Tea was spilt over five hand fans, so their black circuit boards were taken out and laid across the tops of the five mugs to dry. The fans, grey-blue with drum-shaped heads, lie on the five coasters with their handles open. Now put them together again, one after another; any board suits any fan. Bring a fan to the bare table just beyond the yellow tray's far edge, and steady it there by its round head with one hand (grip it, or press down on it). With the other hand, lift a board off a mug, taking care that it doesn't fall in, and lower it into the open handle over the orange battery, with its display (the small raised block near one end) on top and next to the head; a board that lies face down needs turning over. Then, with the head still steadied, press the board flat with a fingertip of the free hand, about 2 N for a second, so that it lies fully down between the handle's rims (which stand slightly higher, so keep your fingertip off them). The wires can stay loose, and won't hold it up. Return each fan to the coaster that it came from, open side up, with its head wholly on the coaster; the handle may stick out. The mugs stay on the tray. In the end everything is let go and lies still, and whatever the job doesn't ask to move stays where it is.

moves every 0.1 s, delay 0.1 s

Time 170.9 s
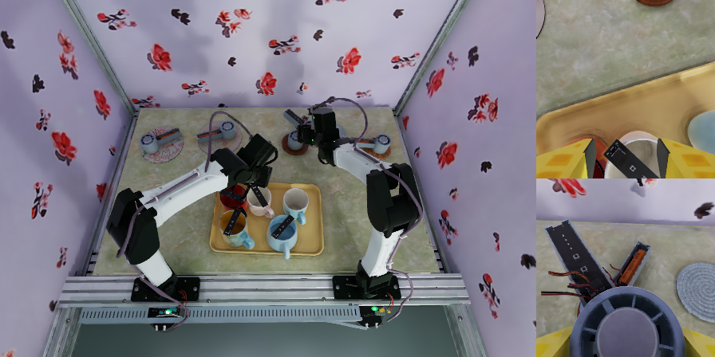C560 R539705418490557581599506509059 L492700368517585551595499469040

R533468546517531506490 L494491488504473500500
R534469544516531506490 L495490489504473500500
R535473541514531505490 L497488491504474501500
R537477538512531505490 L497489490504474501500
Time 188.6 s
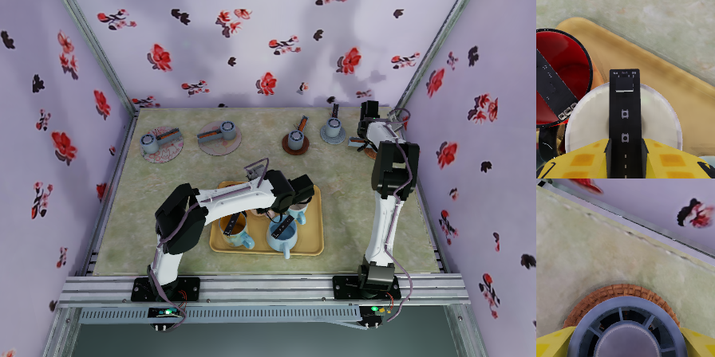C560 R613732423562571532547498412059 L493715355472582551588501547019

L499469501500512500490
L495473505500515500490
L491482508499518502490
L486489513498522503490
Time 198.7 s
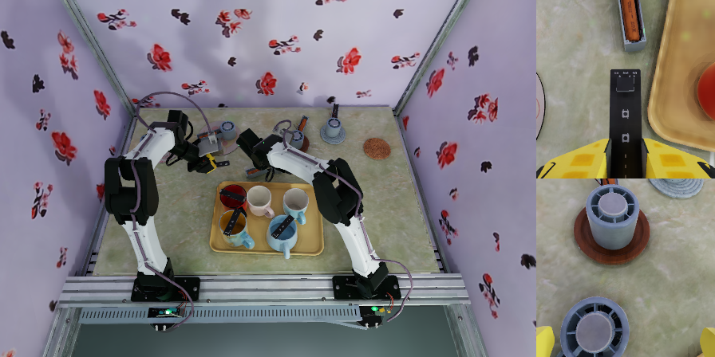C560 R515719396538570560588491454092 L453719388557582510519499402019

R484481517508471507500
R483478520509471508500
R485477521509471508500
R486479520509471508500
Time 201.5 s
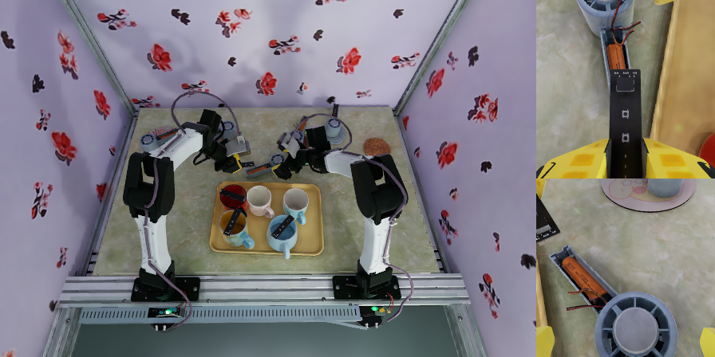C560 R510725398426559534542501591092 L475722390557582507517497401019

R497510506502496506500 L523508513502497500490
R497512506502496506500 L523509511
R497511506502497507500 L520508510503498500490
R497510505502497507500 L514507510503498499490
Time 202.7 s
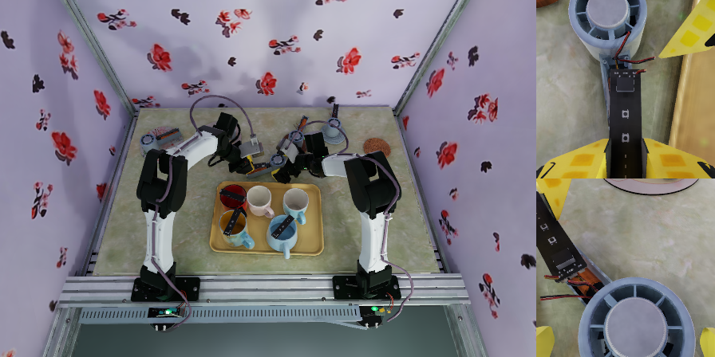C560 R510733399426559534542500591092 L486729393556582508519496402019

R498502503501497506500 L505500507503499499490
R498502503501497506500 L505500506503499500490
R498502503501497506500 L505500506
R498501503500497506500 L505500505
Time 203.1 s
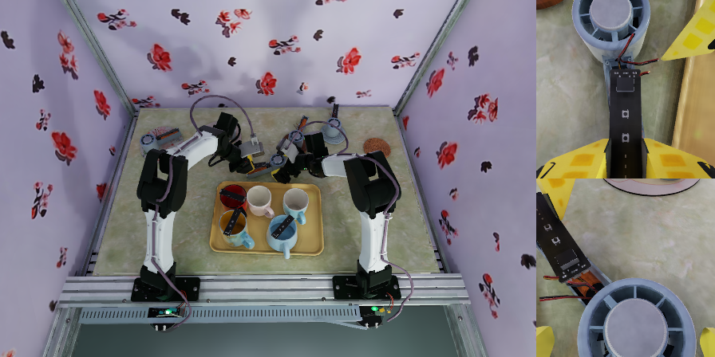C560 R509734399426558533541501591092 L486729393556582509519497402019

R499499502500498505500 L503500504
R498496501501498503500 L501500503
R498496501
R498497501
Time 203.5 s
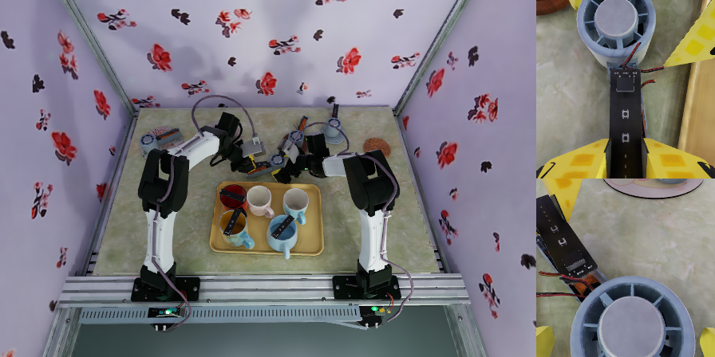C560 R509734399423555532539502592092 L487729394556582510520499402019

hold
hold
hold
R500499501500501500460
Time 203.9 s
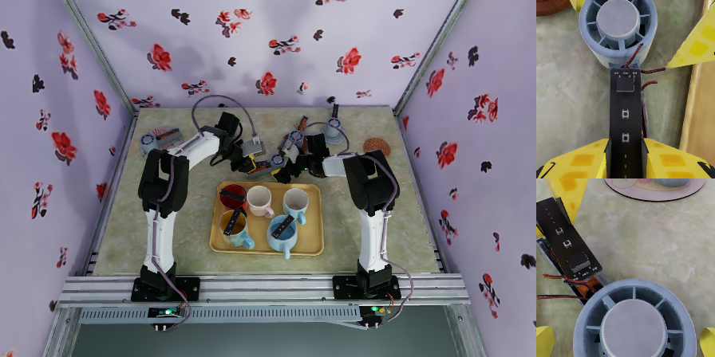C560 R509734399422554532539502592092 L487729395556582511520499402019

R500499501500501500460
R500499501500500500460
R500500501500500500460
R500499501500500500460
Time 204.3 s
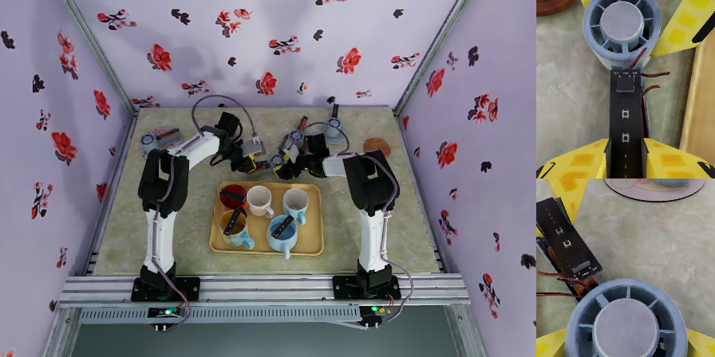C560 R509734399422554532539502592059 L487729395556582511520499402019

R500499501500500500460
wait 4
L499501502500502498490
L498501504499505497490
L497501506499507495490
L496501504499509494490
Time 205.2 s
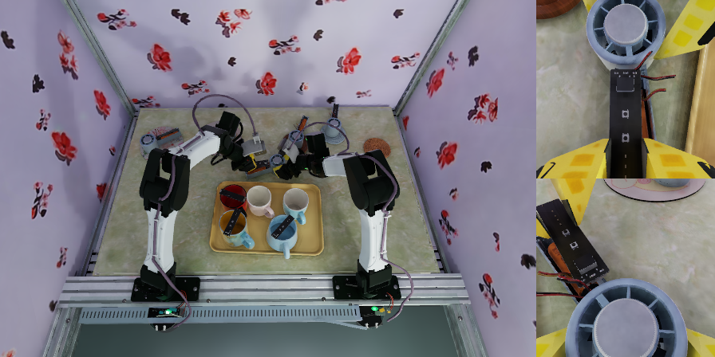C560 R509734399422554532539502592059 L488729396557581511518500402019

L493500500498508495490
L494500496497507496490
L497499493497505497490
L498499491496504498490
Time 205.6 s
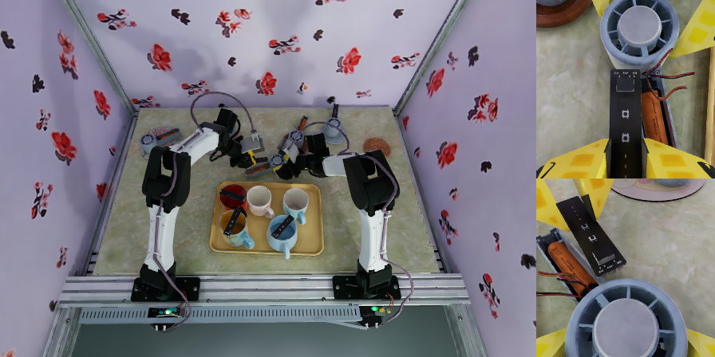C560 R509734400422554532539502592059 L487729399560579509513502401019

L497499491496503498490
L497500492496502498490
L497500494497501498490
L497500496
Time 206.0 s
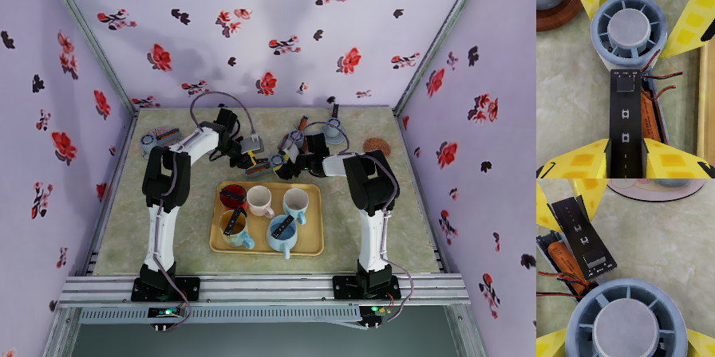C560 R509734400422554532539502592059 L487729398562579506511500401019

L498501497
L499501497
L499502498
L499502498
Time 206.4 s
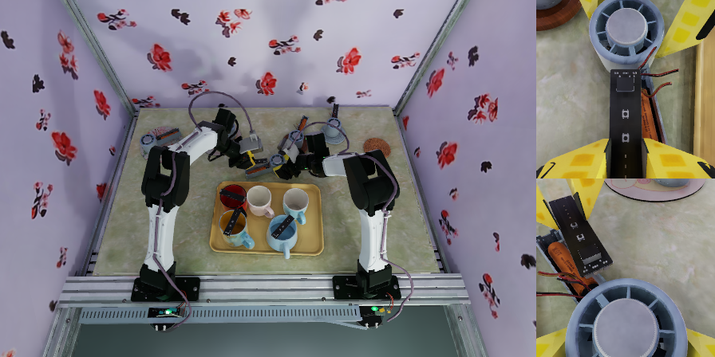C560 R509734400422554532539502592059 L487729398563578505510499401019

L499502498
L499502498
L499502498
hold
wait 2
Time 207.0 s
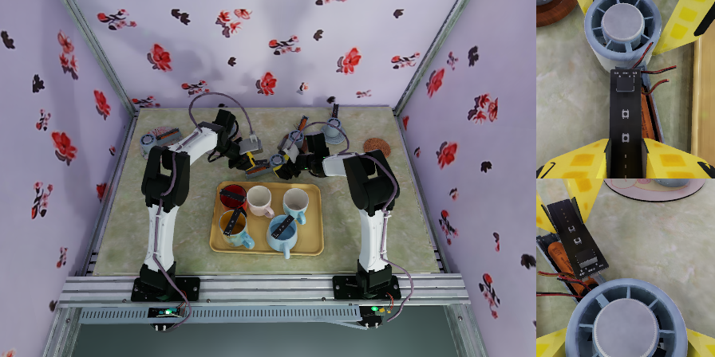C560 R509734400422554532539502592059 L487730397562578504510497401019

L500498501
L500498501
L500498501
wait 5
L502501502
L503503502500500498490
L504504502
L505506503
L506509503
L506509503
L506509503
L506509502
L506509502
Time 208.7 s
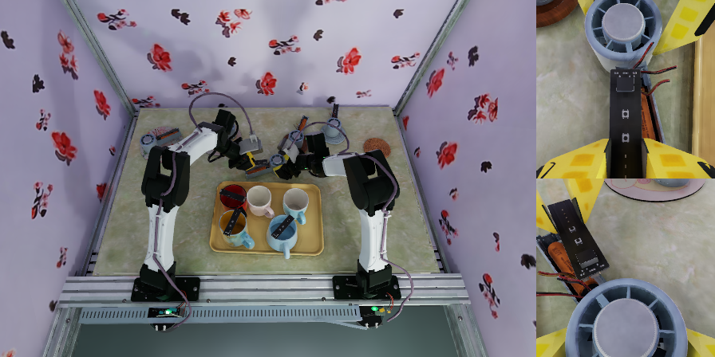C560 R509734400422554532539502592059 L487730397563578505510498401019

L505508501
L504507500
L502503499
hold
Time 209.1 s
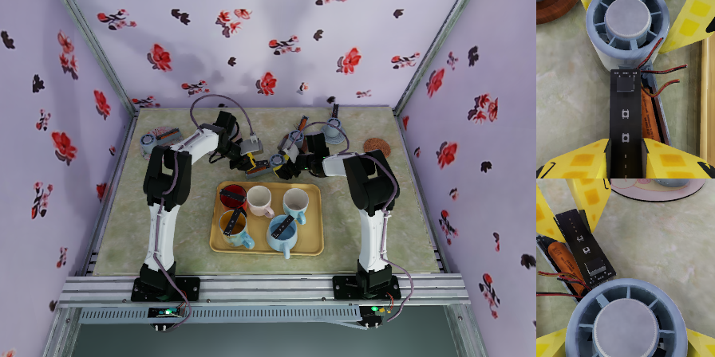C560 R509734400422554532539502592059 L487732398563577505511497401019

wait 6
L502499500
L504499501501502499490
L503499501
L503499501
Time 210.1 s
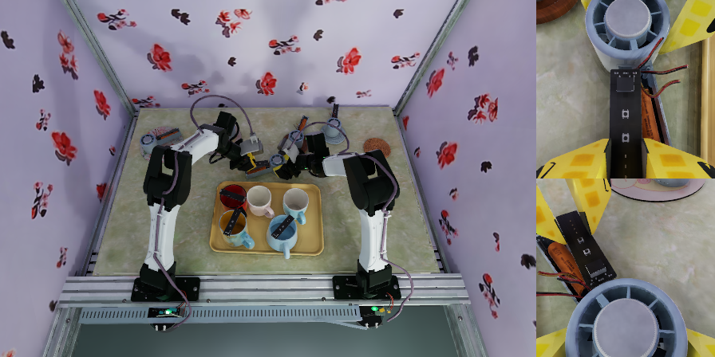C560 R509734400422554532539502592059 L487732398564577504511497401019

L503499501
L503499501
L502499501
L502499502
L502499502
L502499502
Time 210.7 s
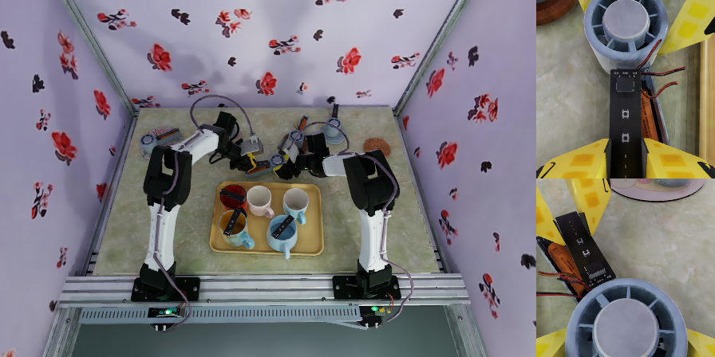C560 R509734400422554532539502592059 L488732397564577504510496401019

L502497502
L502496502
L501497501
hold
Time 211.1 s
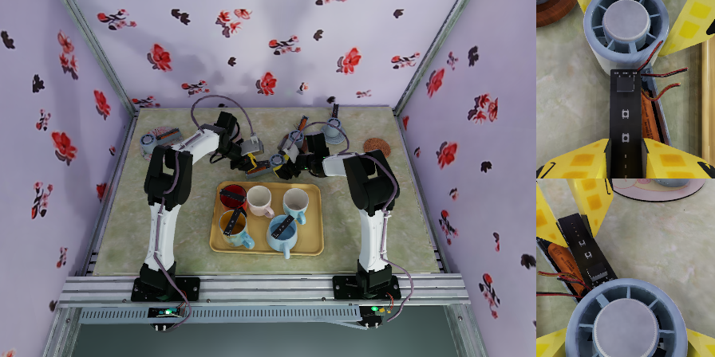C560 R509734400422554532539502592059 L488732398564576504509497400019

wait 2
L500499500500500500514
L500499500500500500512
L500499500500500500510
hold
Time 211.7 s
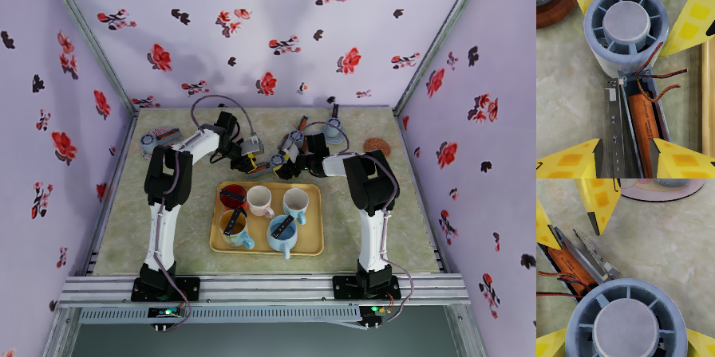C560 R509734400422554532539502592059 L488732398564576504509497400031

hold
hold
L500499500500500500469
L500499500500500500469
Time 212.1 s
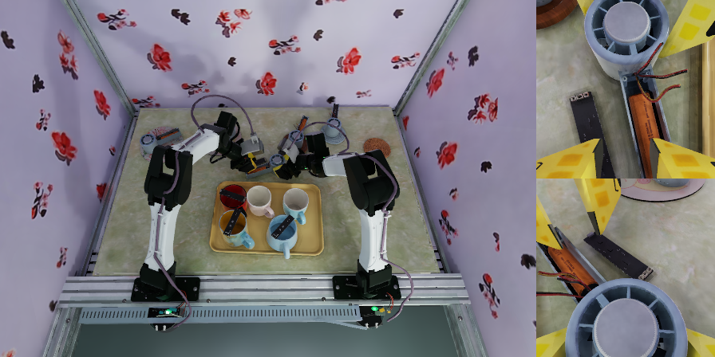C560 R509734400422554532539502592059 L488732398564576504509498400021

L500499500500500501489
hold
L499503499499500501500
L498507497
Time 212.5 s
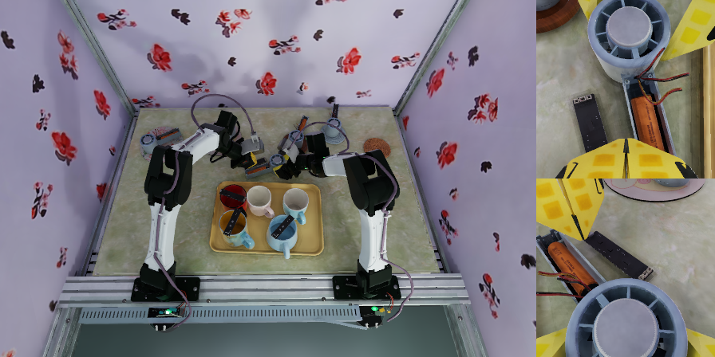C560 R509734400422554532539502592059 L489731398565576505509498400000

L498508497497500501500
L498509497497500501500
L498510497497500501500
L498511497497500501500
L498510497497500501500
L498510497497500501500
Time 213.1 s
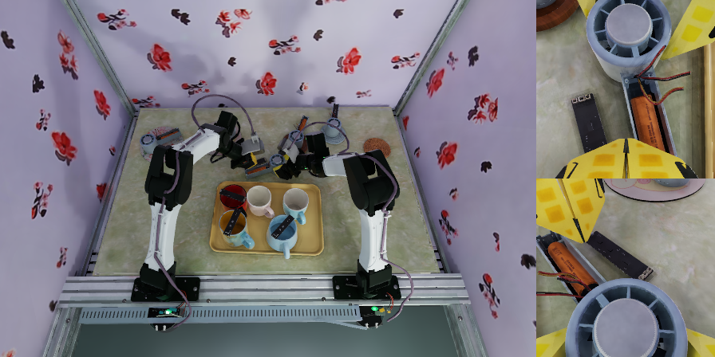C560 R509734400422554532539502592059 L489732398564576504509498400000

L498510497497500501500
L498510497497500501500
L498510497497500501500
L498510497497499501500
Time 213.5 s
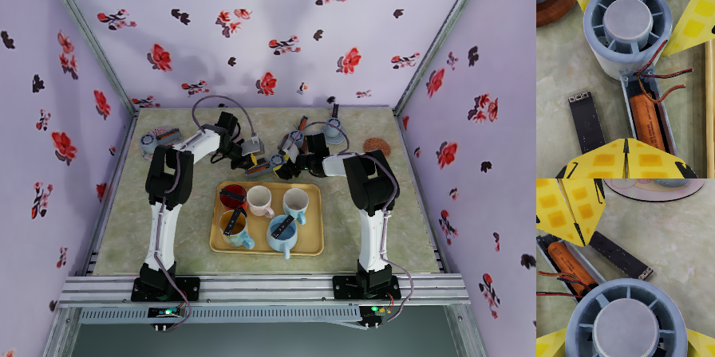C560 R509734400422554532539502592059 L489733398564577504509497400000

L498509497497499501500
L498510497497499501500
L498511496497499501500
L498512496496499502500
L497513496496499502500
L497513496496499502500
L498514496496499502500
L498515496496499502500
L497516495495499502500
L497517495495499502500
L497517494495499502500
L497518494495499502500
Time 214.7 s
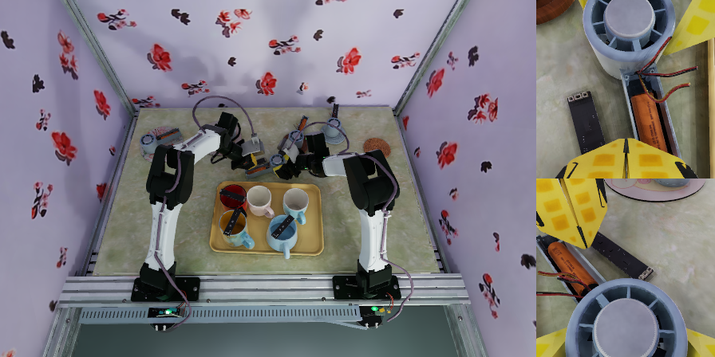C560 R509734400422554532539502592059 L489734398564577503509497400000

L497519494495499502500
L497520493494499502500
L500500500500500500500
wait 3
L500502499
L500504499
L500503499
L500503499
L500503499
L499503499
L499503499
L500503499
L500503499
L500503499
L499503499
L499503499
L499503499
L499503499
L499503499
L499503498
L499503498
L499503498
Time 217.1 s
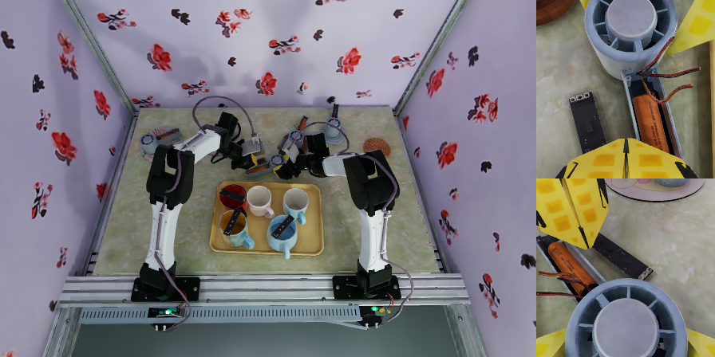C560 R509734400422554532539502592059 L489734399564576504509498400000

L499503498
L499503497
L499503497
L499502497
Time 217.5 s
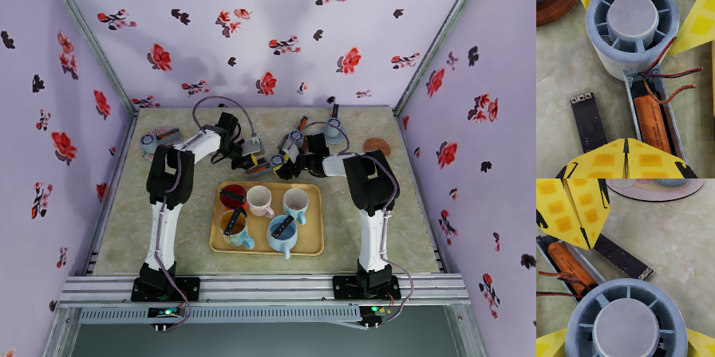C560 R509734400422554532539502592059 L489734399565576504509498400000

L499502497
L499502497
L499502498
L499502498
L499501498
L499502498
L499502498
L499501498
L499501498
L499501498
L499501499
L499486499498499501500
L499471499498498502500
L499457499498497503500
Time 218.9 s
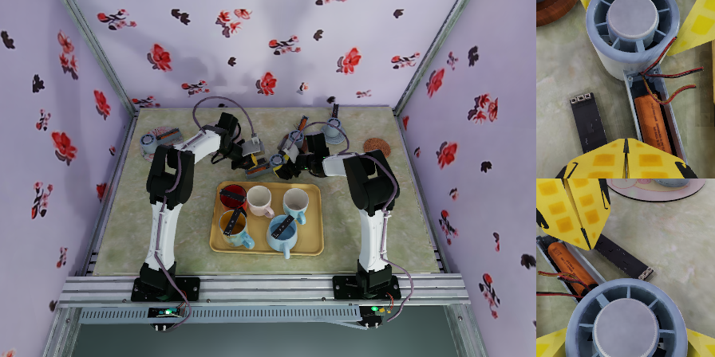C560 R509734399422554531539502592059 L489734399564576504509497400000

L500454501500497503500
L501443504503494503500
L501432507506492503500
L501419510508491504500
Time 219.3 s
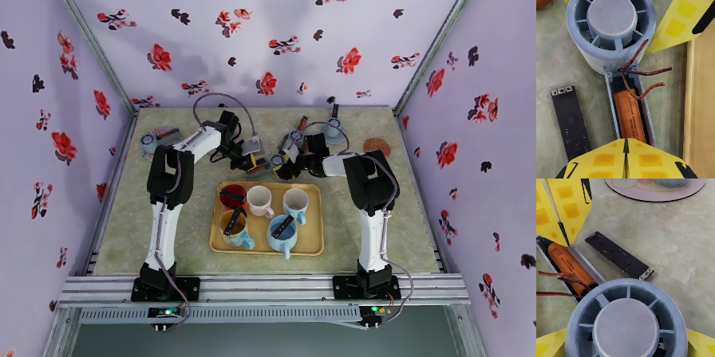C560 R509734399422554531539502592059 L488732395561580497510488401000

L502425513511492502500
L501438513511494500500
L498444502508491503540
L496441496507487506540
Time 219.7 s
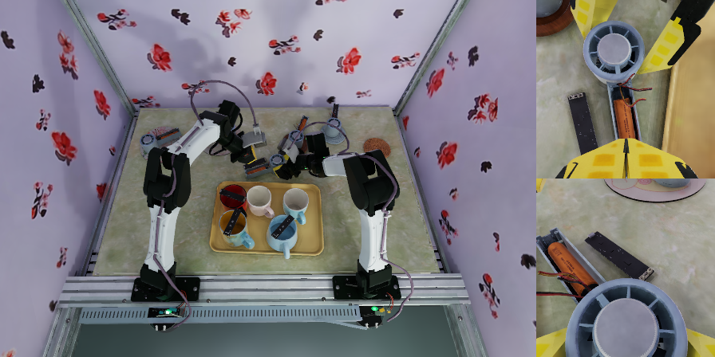C560 R509734399422554531539502592059 L488720394558582500515489402007

L496433493508485508525
L494432484509483509500
L490441476507480510500
L490457483506483508500
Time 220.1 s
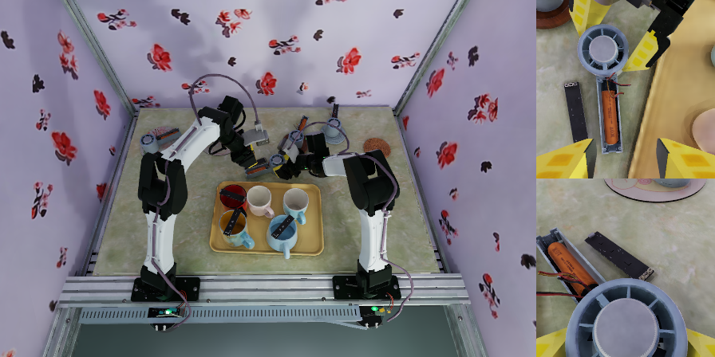C560 R509734399422554531539502592059 L488710388550587505525491404039

R500501500500501500522 L488468480504481509500
R500501500500501500522 L487473479504479510500
R500501500500501499520 L488475485505482508500
R501503498 L489468482506482507500
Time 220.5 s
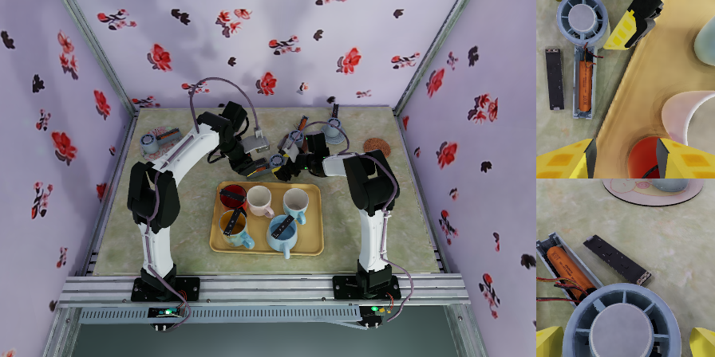C560 R509733400422553532539501592079 L485707377538592506538490408039

R501504497 L488466480506480508500
R501504497 L489470485506482506500
R501504497 L489470480505482507500
R501503497 L487472476504479507500
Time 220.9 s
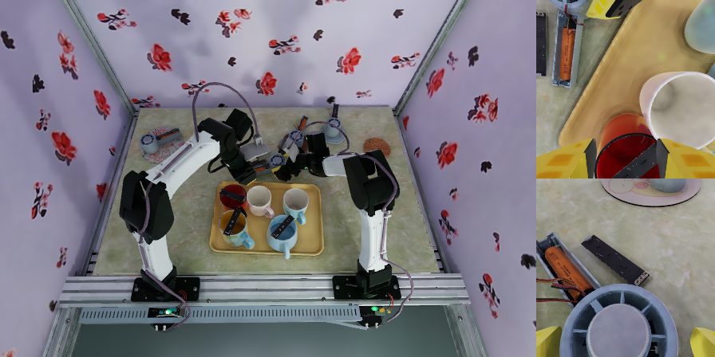C560 R509733400422553533539501592080 L483705368528596507550491414039

R500503496 L487474482505482506500
R500503496497495498500 L487472478504481506500
R499502496497490497500 L486471476504479507500
R499500498498490497500 L488474481504482506500
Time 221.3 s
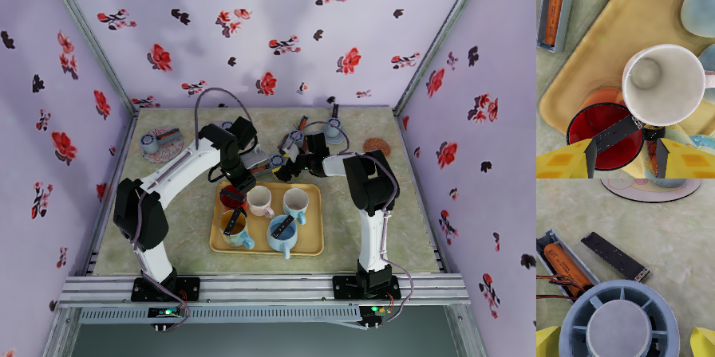C560 R509733400423555532539501592080 L481703359519598506561493421039

R498501497498487497500 L487473476503481506500
R500509493496485496500 L485474474502479506500
R501512491495487497500 L486475480503482505500
R502512490495486497500 L486475475502481505500
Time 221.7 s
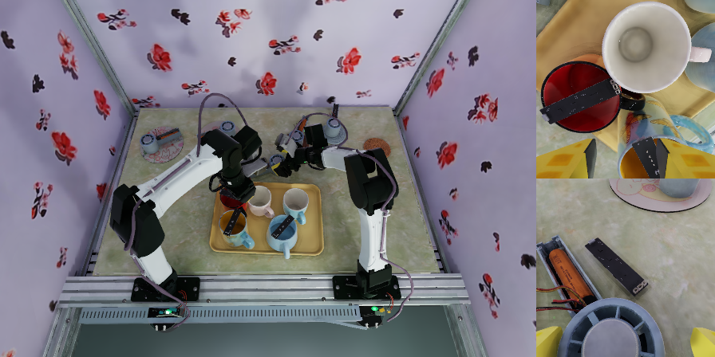C560 R508730402422557526531499595080 L479701349510600501572494431039

R502511489495485496500 L486476474502480505500
R501509492495486497500 L487478479503483504500
R501508491496486498500 L487481480502483504500
R502510489495486498500 L487484484502482504500
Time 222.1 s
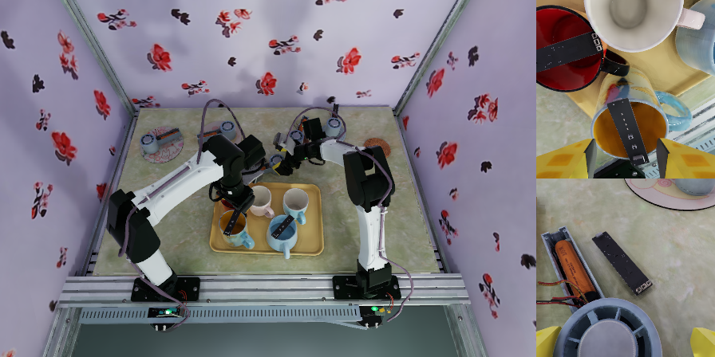C560 R507730402423561517520498598080 L477699340503600496580495441039

R502511489495487498500 L488486484501483504500
R502510489495489499500 L491490489502485503500
R503510489495491499500 L493492495503487502500
R503509490495492500500 L494494499504489501500
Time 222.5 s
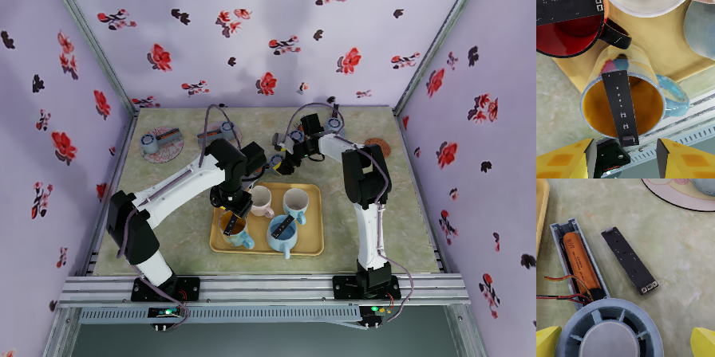C560 R507731402424564510511498599080 L474700334497599490587498452039

R502508492495493501500 L496494501504490500500
R502508492495494501500 L497495502504491499500
R502508493495495502500 L498496503504491499500
R501507493495495502500 L499497503504492499500
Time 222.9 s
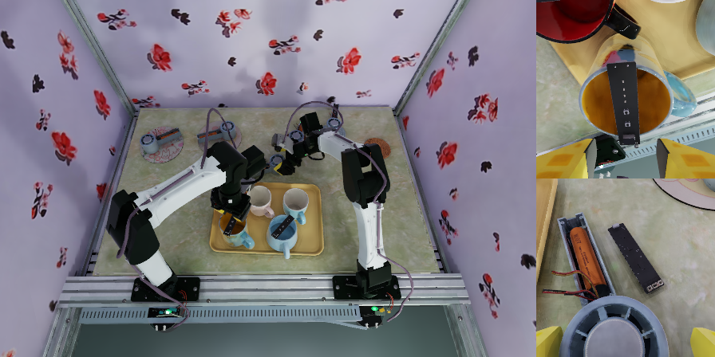C560 R507731401425566507507498600080 L473702332494599487591500458039

R501507494495496502500 L501494505505493498500
R501506494496497502500 L502492507506494497500
R501503495497498501500 L503491508506495496500
R500500498 L503491508506496497500
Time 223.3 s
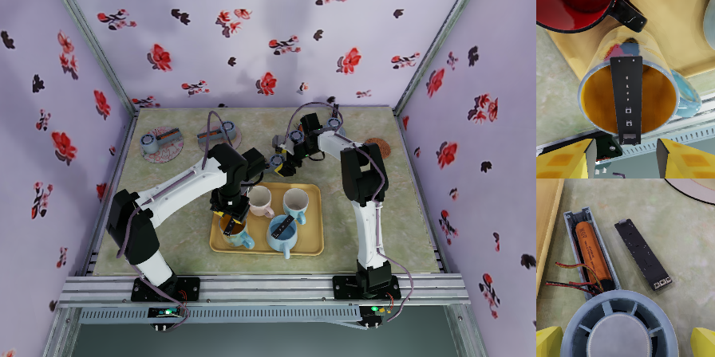C560 R508733400424565502504501600080 L472703331493599485592501461039

L503490508506497496500
L503490509507497497500
L503491509507497497500
L503491508506498497500
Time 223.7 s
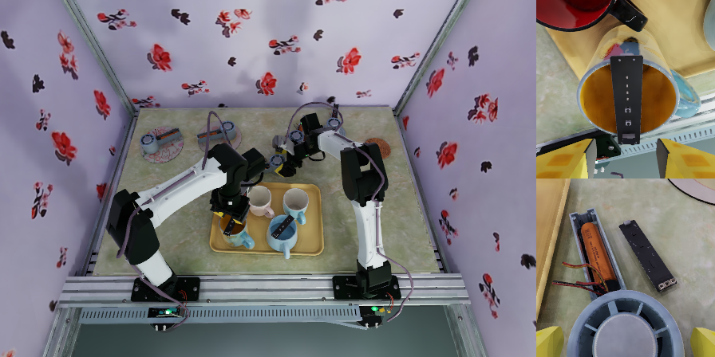C560 R508732400424565501503502600080 L472703331493599485593501463039

L503491508506499496500
L503492507505500497500
L503494506504500498500
L502497504
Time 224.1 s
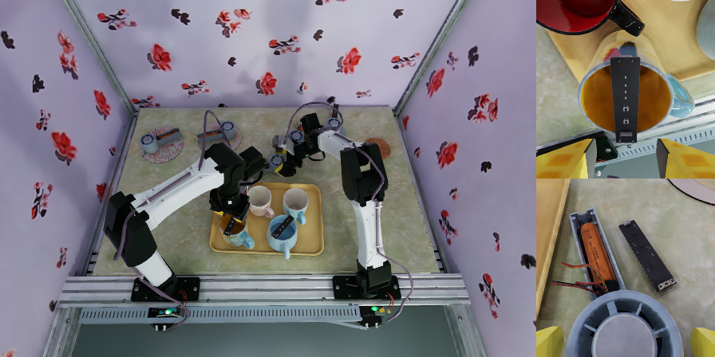C560 R508732400424565501503502600080 L473702332496599488593499464039

L501500502
hold
hold
hold
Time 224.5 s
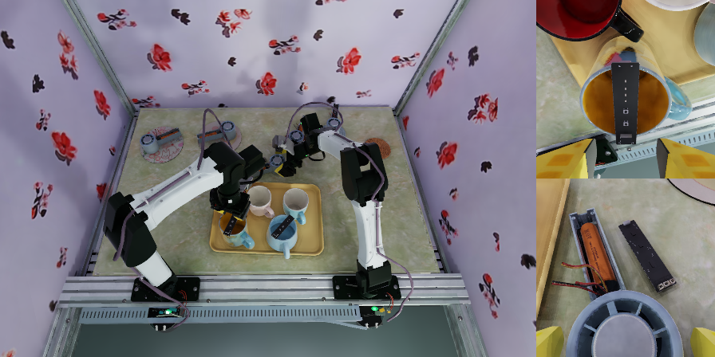C560 R508732400424565501503502600080 L473701333497599490593499464039

hold
L500509500
L499516500
L498517499
L496520496
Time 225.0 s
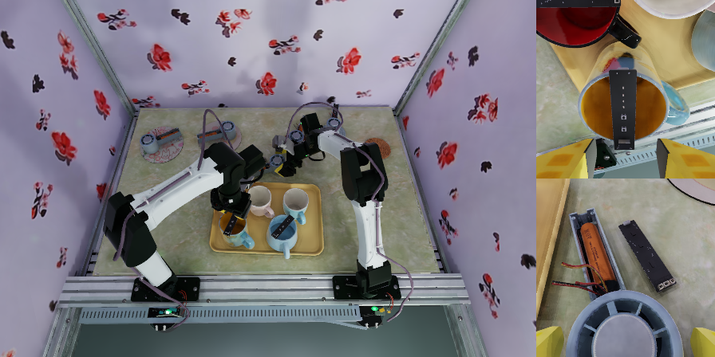C560 R508732400424565501503502600080 L474702334498600491593499464039

L497519496
L497519496
L496517496
L496516496
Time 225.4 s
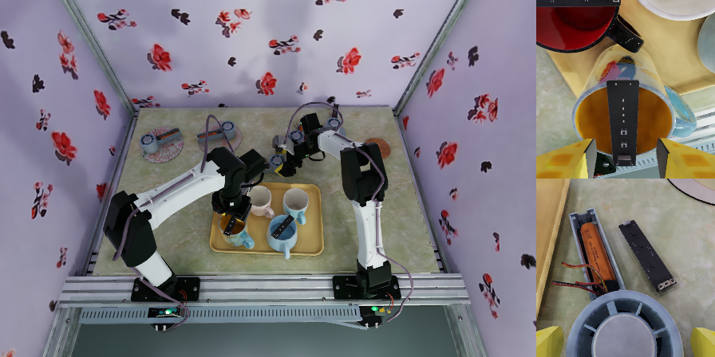C560 R508732400424565501503502600080 L474707333498600491593499464039

L496515496
L496515495
L495514495
L495511495
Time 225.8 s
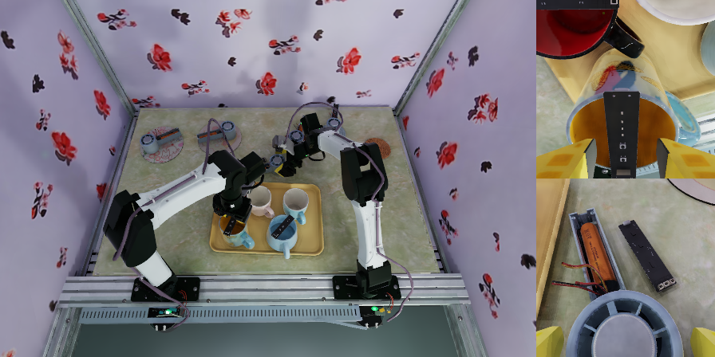C560 R508732400424565501503502600080 L474710334498600491593499464039

L495508495
L495506495
L495506494
L494506494
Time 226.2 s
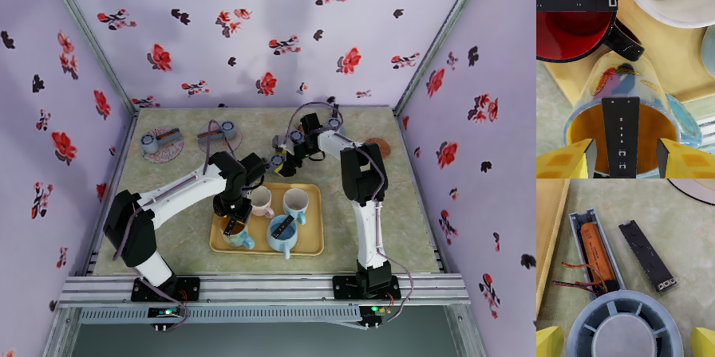C560 R508732400424565501503502600080 L474711334498600491593499464039

L495505495
L497503497
L499501498
hold
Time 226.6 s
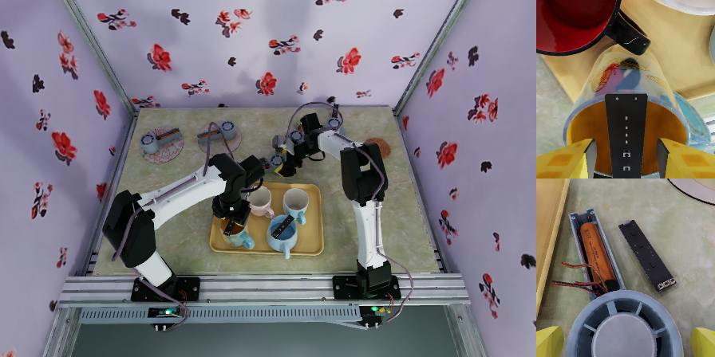C560 R508732400424565501503502600080 L473712333497599490593500464039

hold
R500500500500500500460 L500500500500500500460
R500500500500500500460 L500501500500500500460
R500500500500500500460 L500501500500500500481
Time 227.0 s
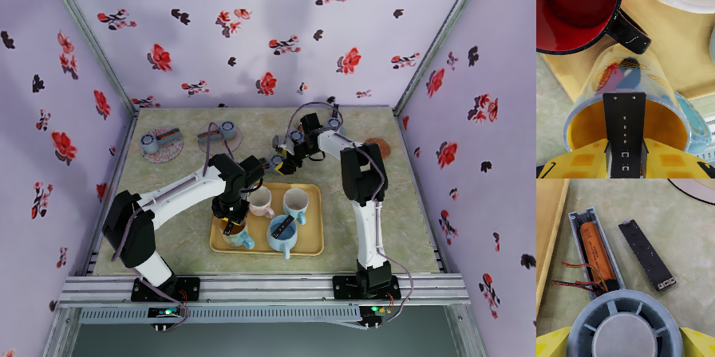C560 R508733400424565501503502600060 L473712332497599490593500464019

R500500499500500501460 L500500500500500500481
R500500499500500501460 L500500500500500500481
R500500499500500500460
L500486501500493500490
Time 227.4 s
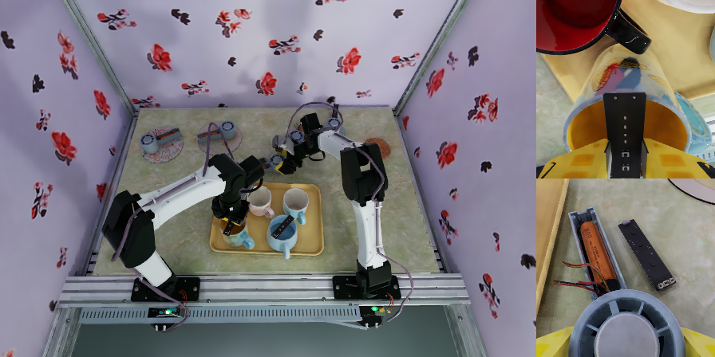C560 R508733400424565501503502600059 L473712332497599490593499464019

L499472503500485500490
L498468511500478500490
L496469517499474500490
L490480521497472501490
